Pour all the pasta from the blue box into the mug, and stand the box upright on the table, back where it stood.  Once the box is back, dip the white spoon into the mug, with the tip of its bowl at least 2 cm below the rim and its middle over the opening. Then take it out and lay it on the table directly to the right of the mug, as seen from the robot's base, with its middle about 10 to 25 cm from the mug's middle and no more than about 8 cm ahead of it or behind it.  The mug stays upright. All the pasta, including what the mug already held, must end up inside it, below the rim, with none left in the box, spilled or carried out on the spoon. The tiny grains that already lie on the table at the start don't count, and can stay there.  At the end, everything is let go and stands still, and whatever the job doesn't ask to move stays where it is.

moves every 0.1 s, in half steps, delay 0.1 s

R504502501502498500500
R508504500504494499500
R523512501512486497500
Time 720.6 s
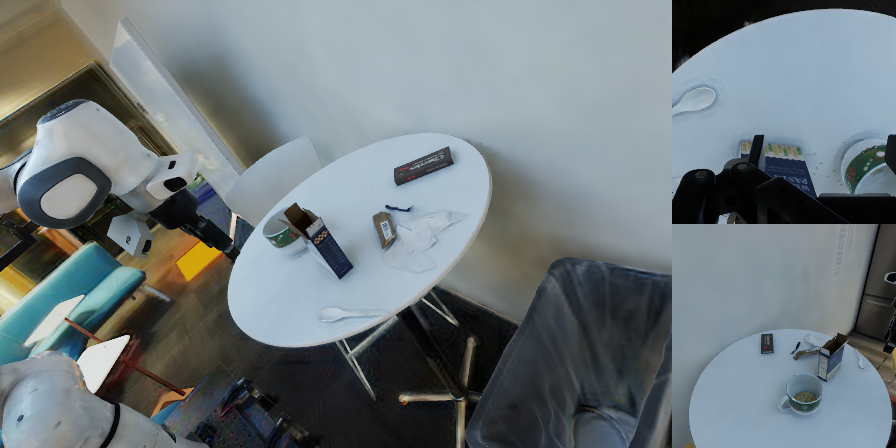C530 R392580391498598518429486569084e298500307

R535520502517476494500
R550528503525468494500
R555534508529462493500
R561536509531458493500
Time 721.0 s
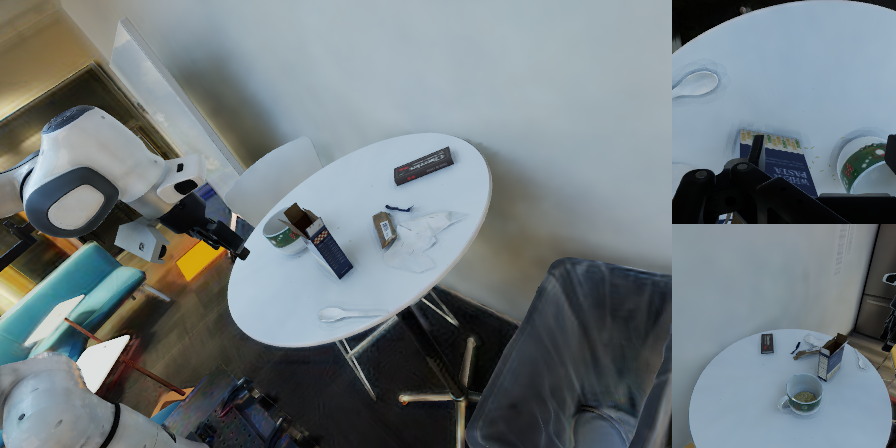C530 R397583390497596526420482558084e302500306

R564538510533456491500
R566536512533454491500
R566536512533454491500
R568534512530456489500
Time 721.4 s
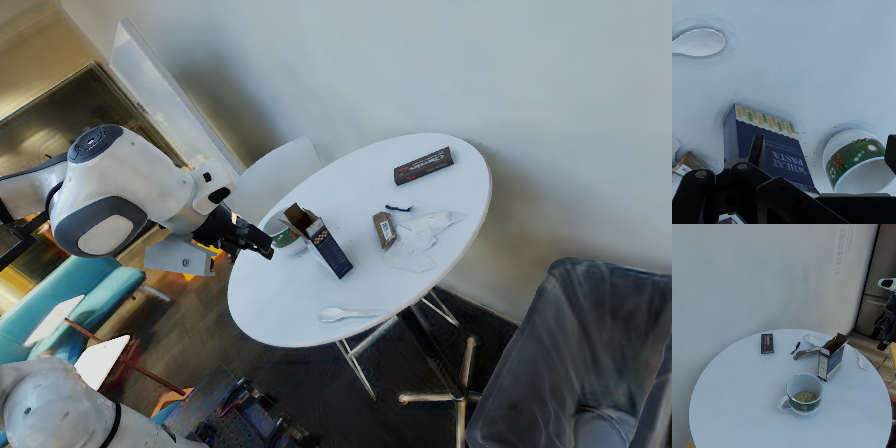C530 R404588390494592539411478539084e309499304

R574530512530456489500
R577526514530456487500
R577526514530456487500
R577524514530456487500
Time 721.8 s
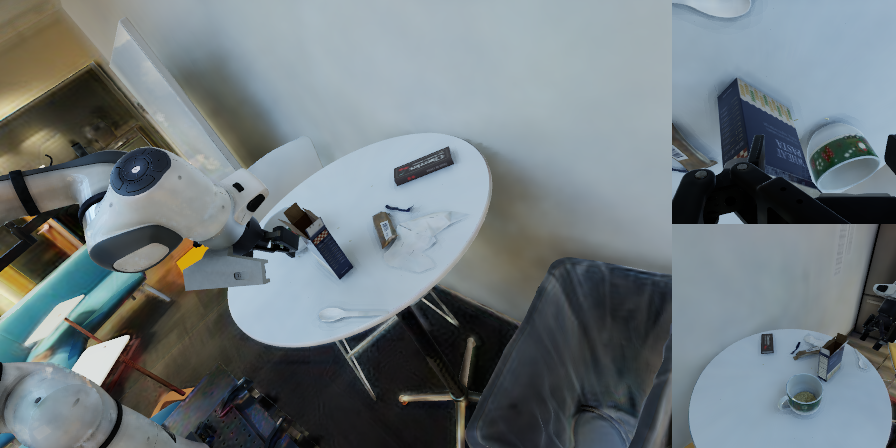C530 R412593391487585552404477515084e320498306

R572522513528456488500
R568520512528454488500
R568518512526454486500
R558518503520460489500
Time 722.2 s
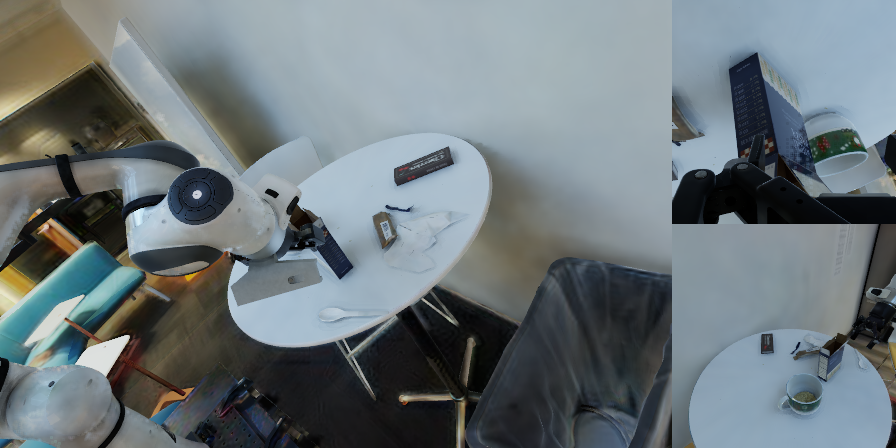C530 R420598393477573564403480488084e332497318

R559510505515466484500
R565512506512464481500
R571526507511458477500
R568548503510454481500
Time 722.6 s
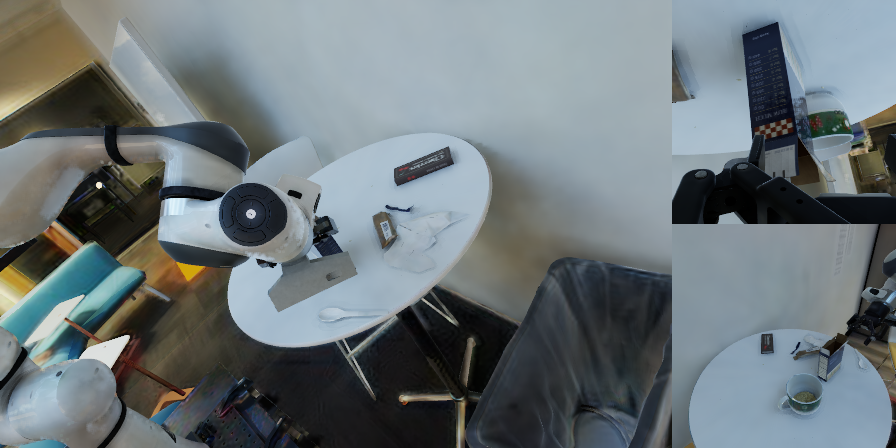C530 R427596395471565571405490471084e341498342

R556564510513456487500
R545564517514462491500
R533544517511472493500
R521530522509480496500
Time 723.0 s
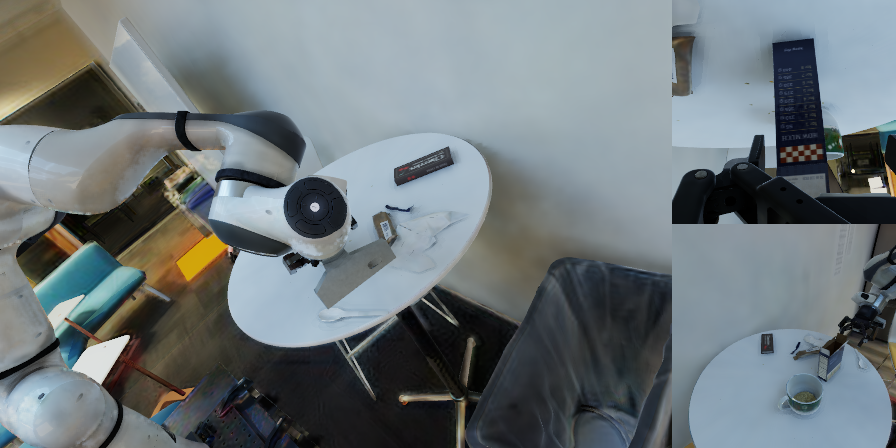C530 R431604396463563568411496455084e351506361

R511516524509486496500
R508508525509490496500
R505506521509492496500
R504504518507494496500
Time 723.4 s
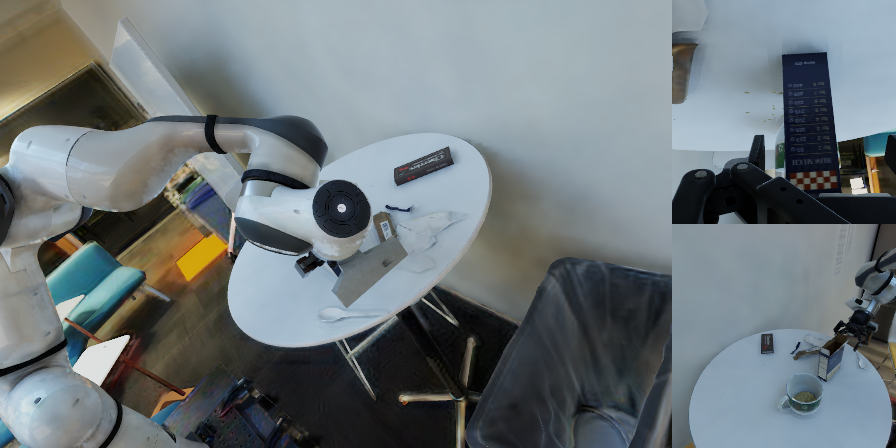C530 R431609400459562567414497449084e356511366

R503504516507494496500
R503506516505496497500
R503508516505498497500
R505508515505498497500
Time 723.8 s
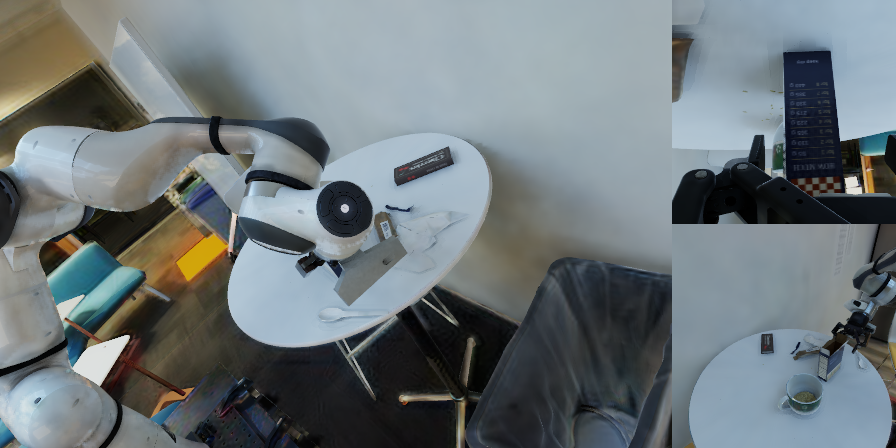C530 R430611402458561567415498448084e356511367

R507506511505498497500
R508504508505498497500
R510500506505500497500e507500492
R509498504505500497500e506498490
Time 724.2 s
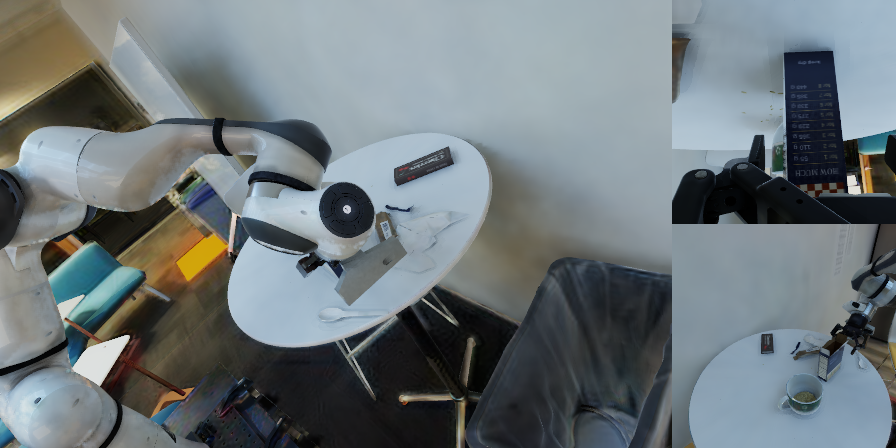C530 R430611403457561567415497448084e356512368

R511498504505500495500
R511496502505500495500
R511494504
R509494504
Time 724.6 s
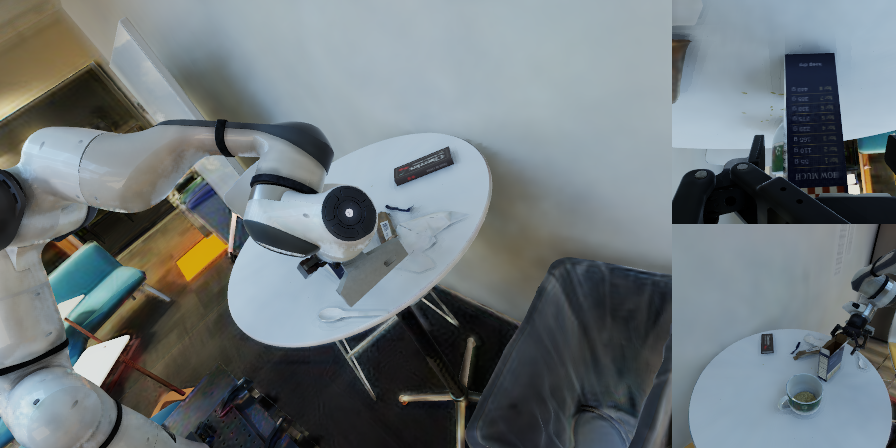C530 R430612403457560568415499447084e357512367

R507494503
R503494503
R500496502
hold
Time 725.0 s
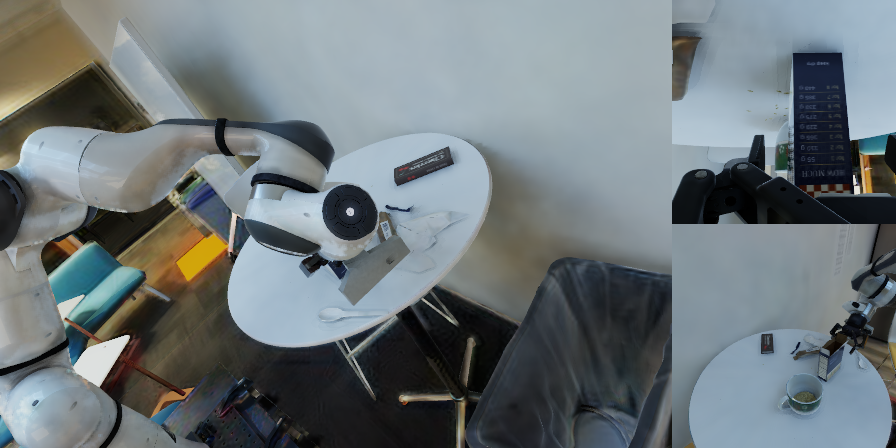C530 R432611403458560568415500447084e357512367

hold
hold
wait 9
R492510508
R487516517
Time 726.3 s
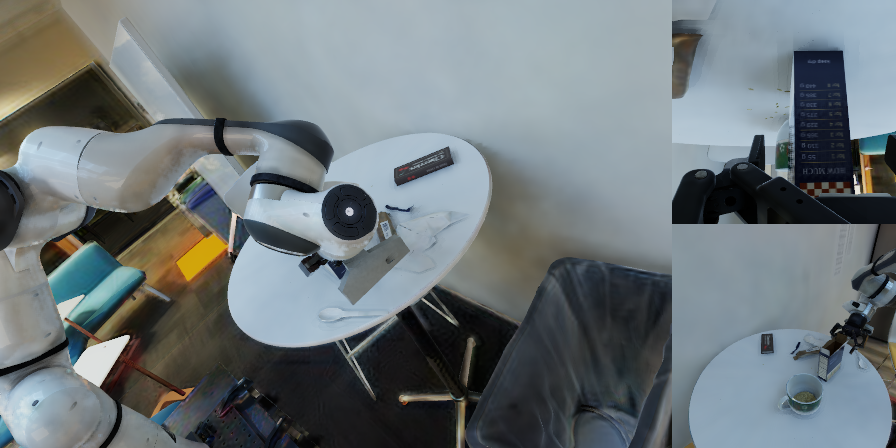C530 R431611403458560568415500448084e357511367

R487516517
R488516521
R490514521
R492512520
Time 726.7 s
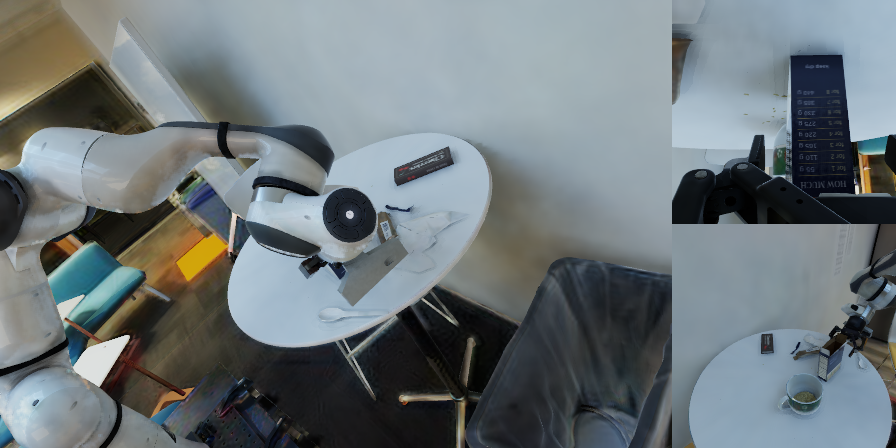C530 R429614405457560568415499447084e357512367

R494510518
R494510518
R494510518
R495510515
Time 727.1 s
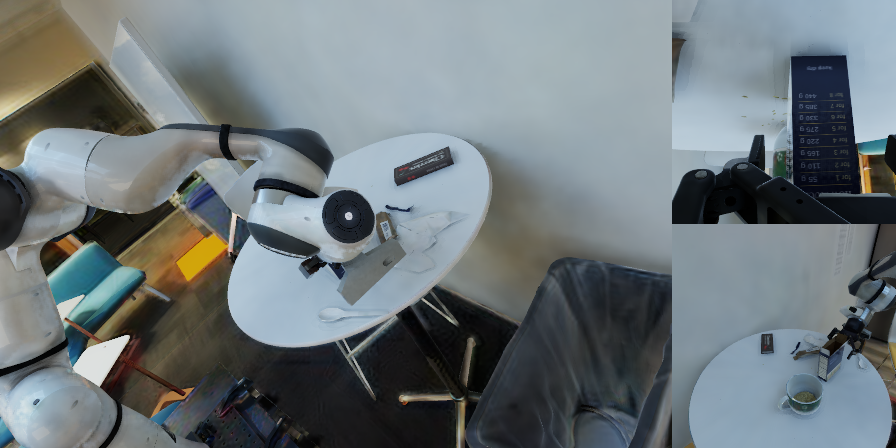C530 R428615407457560568415499447084e356512368

R495508515
R497508513e497496497
R498506511e499496494
R500502508
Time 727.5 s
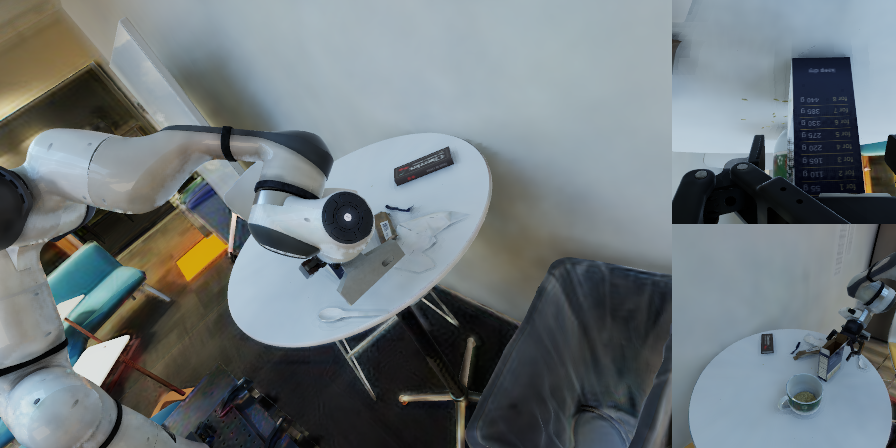C530 R428617409457560567415499447084e356512368

R501496504502500500460
R500494502502502500460
R502494500502502500460
R500496500500500500460
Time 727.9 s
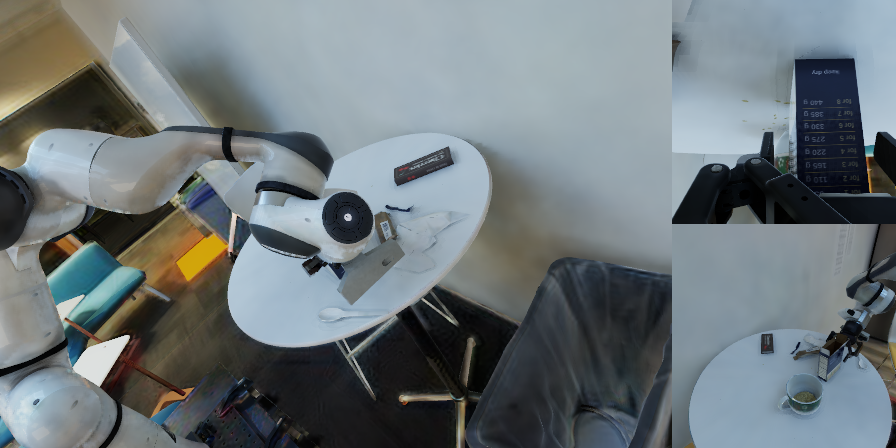C530 R428617409458560568415500447067e356512368

R500498500500500500460
R498500500500500500460
R498502500500500500460
R498502500500500500460
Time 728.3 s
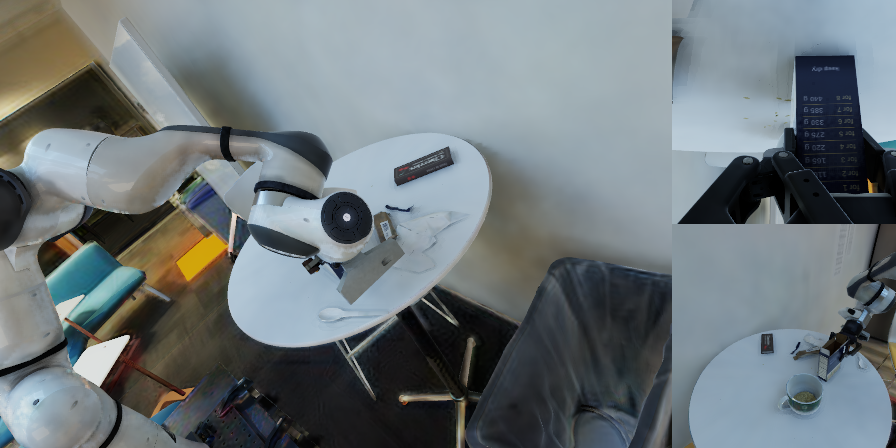C530 R428617409458560568415500447043e356511367

R498502500500500500460
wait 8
R500492500
R500482500
R498460502498500498490
R498438502495500497490
R497422505486498493490
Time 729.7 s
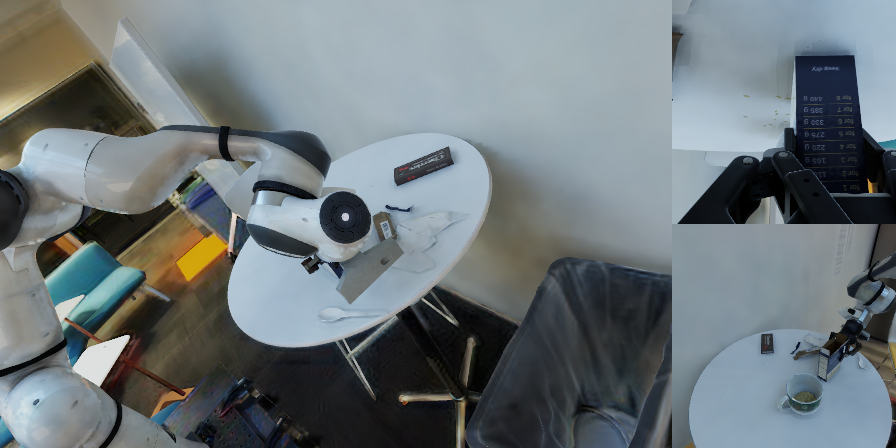C530 R427615410458561568415501447043e354509366

R495414505481498488490
R494422510471498482490
R489434515466498477490
R485446516461500474490e427448420
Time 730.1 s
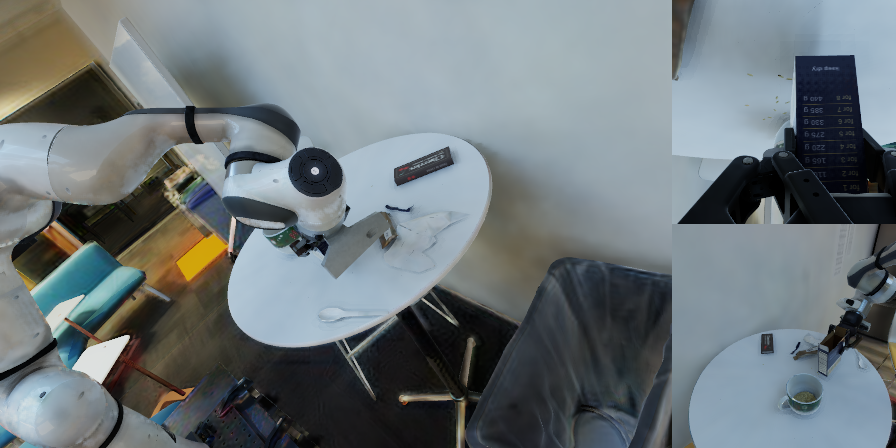C530 R428607411462571559417502445043e348504361

R483452516461500472490e437454411
R485454514463500471490
R486454511463500473490
R488456509463500473490
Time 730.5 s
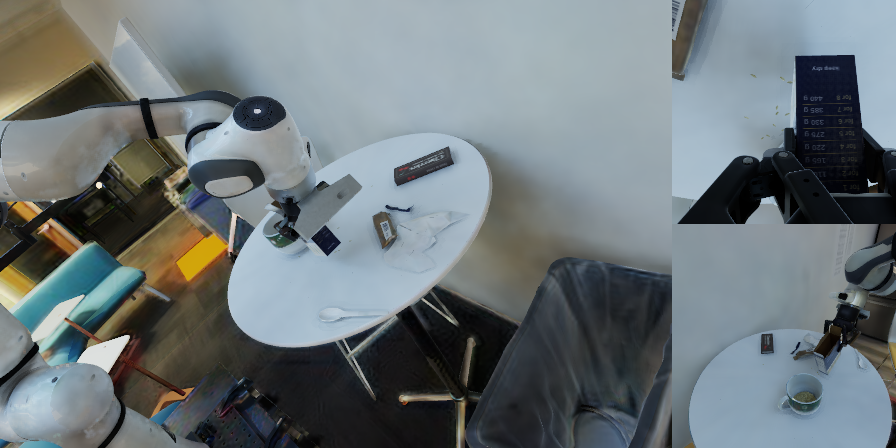C530 R426601414475589538419503441043e338498351

R490458508463500473490
R492460512463500471490
R493462514463502471490
R495462513462502469490
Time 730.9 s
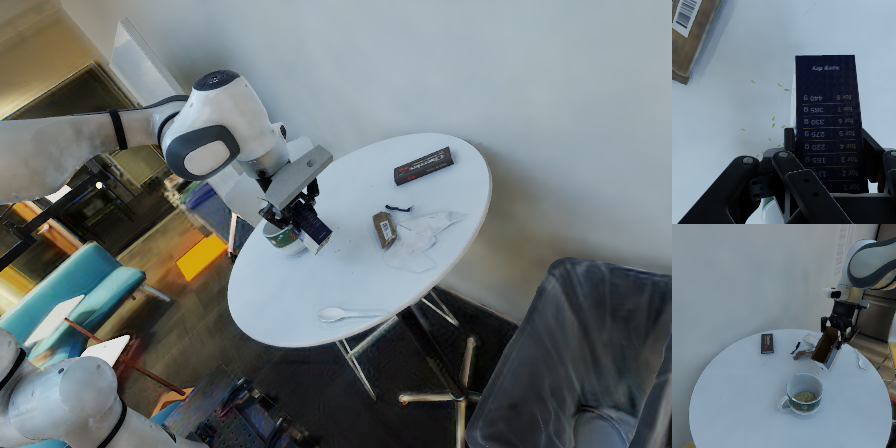C530 R424597416487597521421502439043e335496344

R496464511461502470490
R500464510460502468490
R504462509458502468490
R506460507458504468490
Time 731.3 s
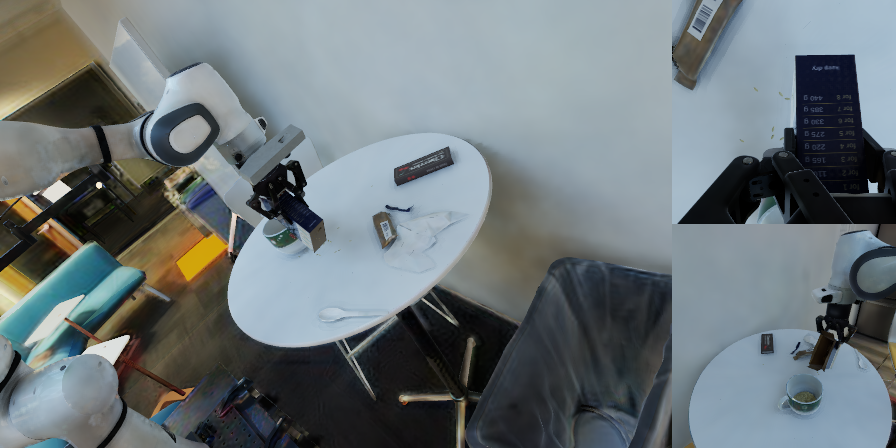C530 R421592420505600500424504435043e333495341

R507458505454504469490
R508456500452504470490
R513456501450506468490
R516460500452508468490
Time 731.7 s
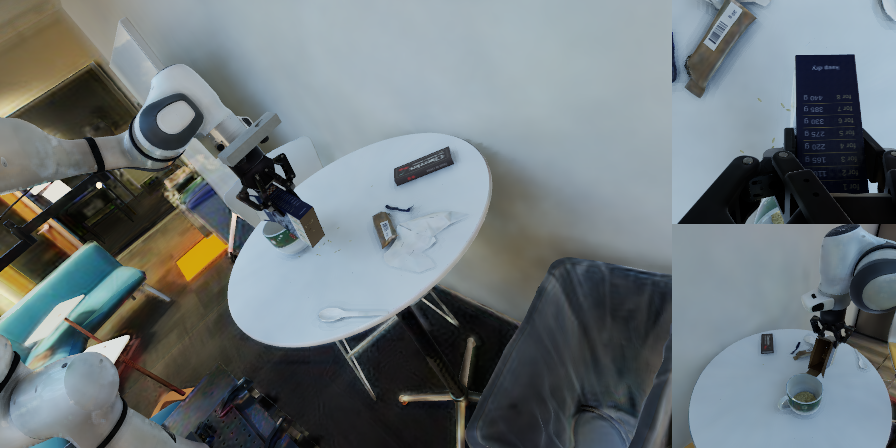C530 R419588423518597485427503432043e332495344

R519462502454508469490
R522468497464508475490
R523472495471510480490
R524474489478510484490
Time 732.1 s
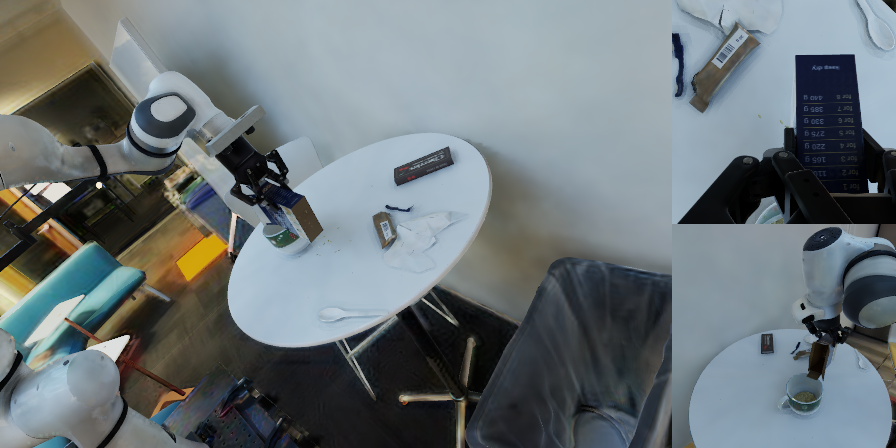C530 R418586425530591470428501430043e330496350

R523476485483512489490
R521478485486512491490
R521478485488512492490
R521478485488510492490
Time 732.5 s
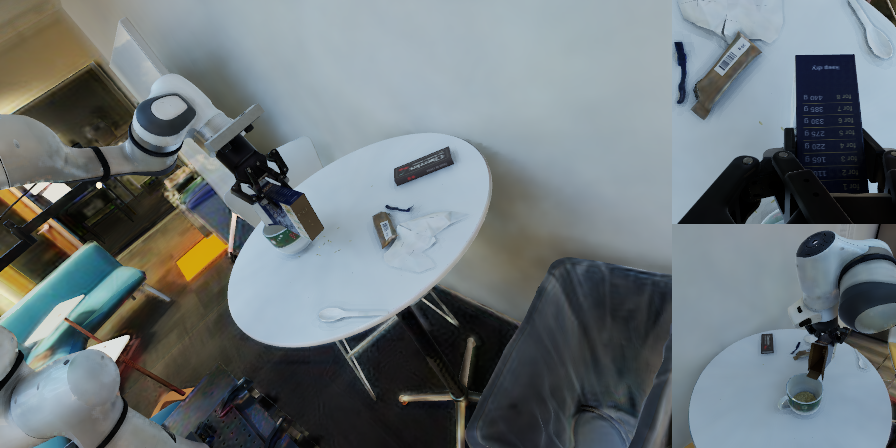C530 R418585425533589467428501430043e329496352

R519480485488510492490
R518484488490510494490
R513490493493506495490
R509494496
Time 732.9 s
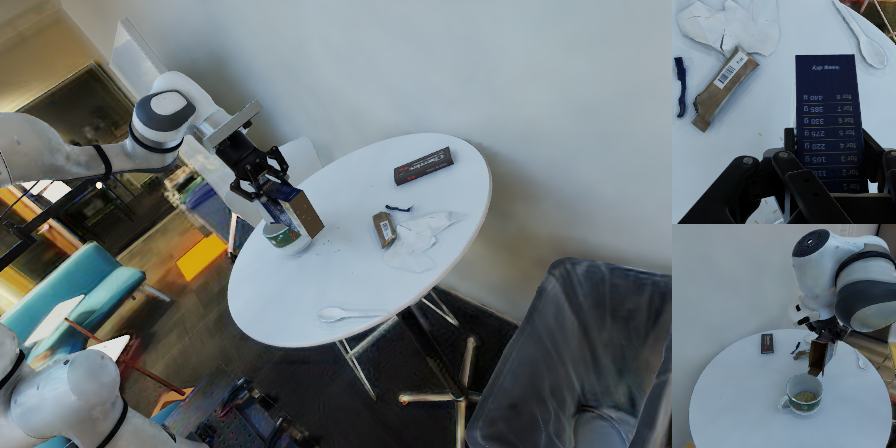C530 R420583424534586463426500433043e329497354

R503498497
hold
hold
hold
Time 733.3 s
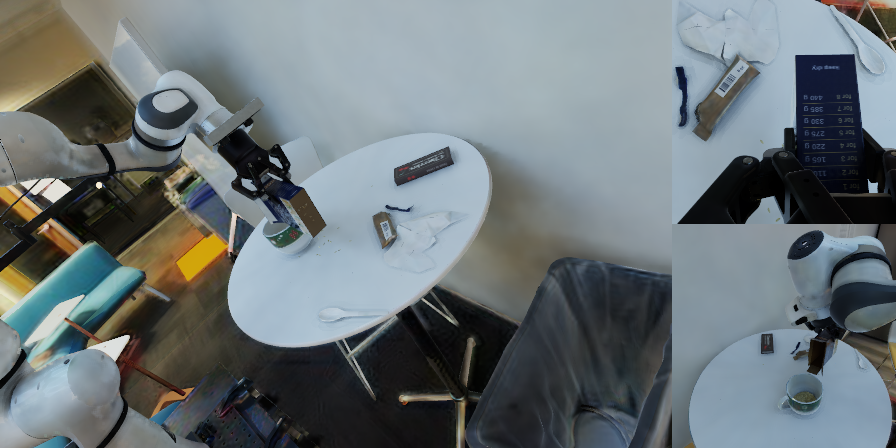C530 R421583424534585460425499434043e329497356

hold
hold
hold
hold
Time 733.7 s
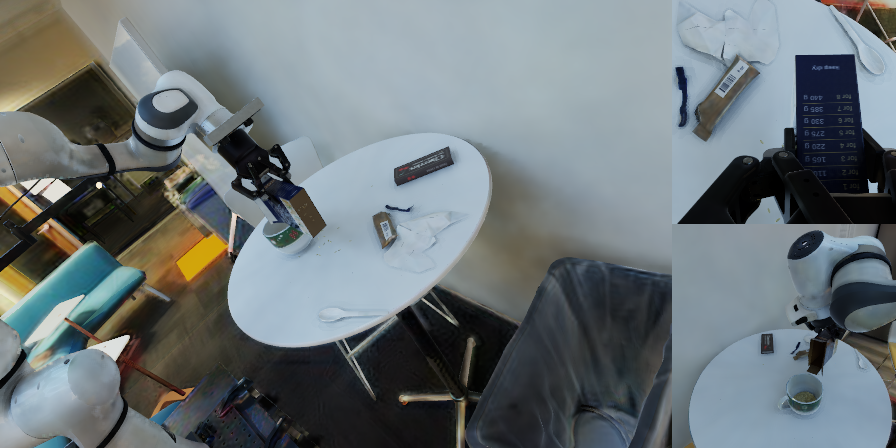C530 R421583424534585460425499434043e329497356

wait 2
R493498504500500500490
R488496509495500497490
R477492524487500489490
R467486536480500482490
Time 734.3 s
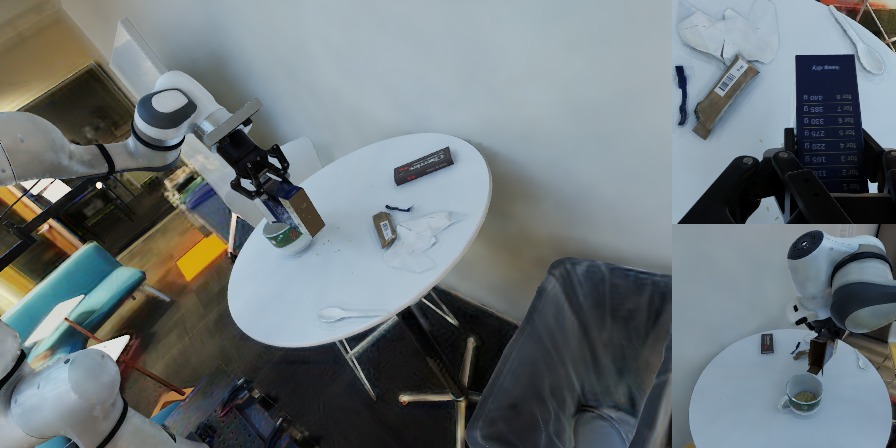C530 R420582424535584459425499433043e328497357

R458482552469500472490
R457482563464502467490
R463484564459502464490
R469486562457502462490
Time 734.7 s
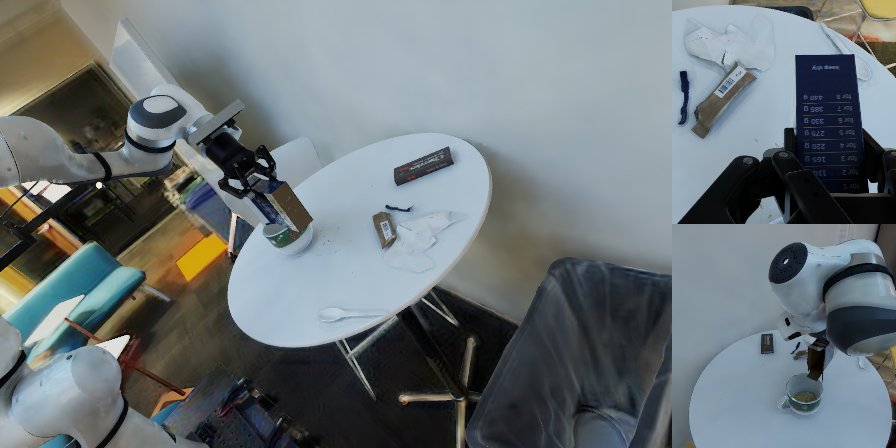C530 R412579429544575450426499433043e325499362

R478488556459504462490
R481490553459504464490
R483492551462504466490
R482492549462504466490
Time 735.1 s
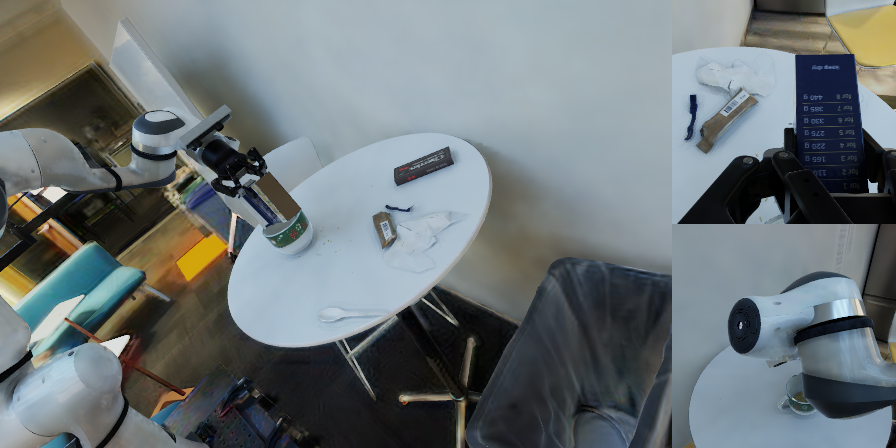C530 R406576437557552436426499433043e318506377

R482494549462502466490
R478496550462502467490
R477500552462502467490
R475504553462504467490
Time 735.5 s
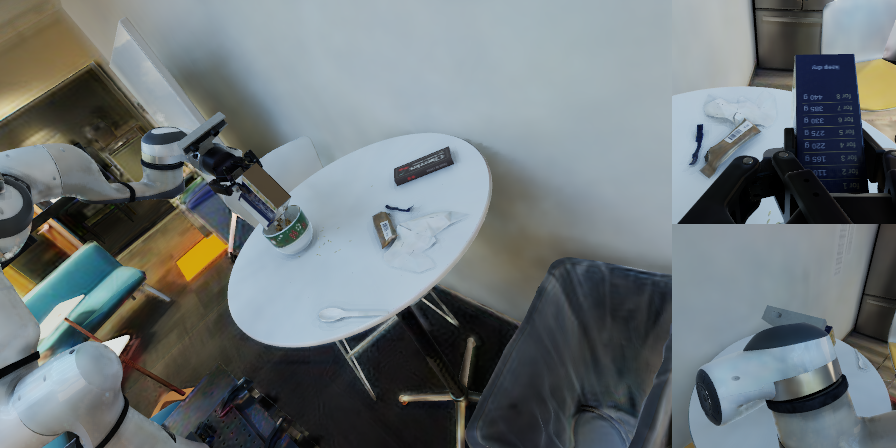C530 R402573442564530429426500433043e312515388

R473508555462504466490
R472514557460504466490e481614590
R468520560457502464490e485624587
R469524562456502467490
